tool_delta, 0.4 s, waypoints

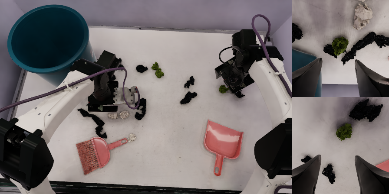R 316 679 302, 26 95 18, 48 4 -87, 61. L -183 694 225, -1 100 -1, 3 -1 -100, 60. Camera 763, 0 94 34, 100 -1 0

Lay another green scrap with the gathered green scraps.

R503508511495500501499 L500500501500499500501
